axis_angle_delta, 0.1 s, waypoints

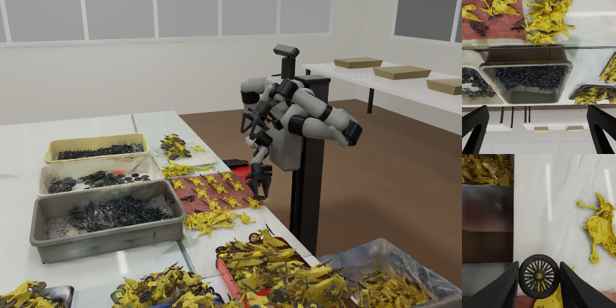R 204 241 59, 8 64 -77, 100 -3 8, 37. L 274 252 337, 56 2 -83, 0 100 2, 89. Camera 854 1709 825, -31 -89 -34, -94 33 0

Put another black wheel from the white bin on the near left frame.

right position: 0.2 -0.1 -1.3; rotation: -0.95 0.03 -0.31 1.4; gripper: 3.2
